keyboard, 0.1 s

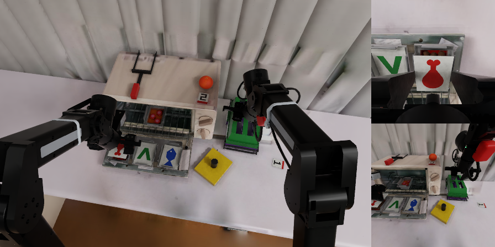R 201 683 450, 5 93 36, -98 -3 22, 32. L -212 700 355, 5 97 25, -99 1 15, 59. Camera 793, 0 84 53, 100 0 0

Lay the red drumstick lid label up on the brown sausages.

R> x1 L> x6
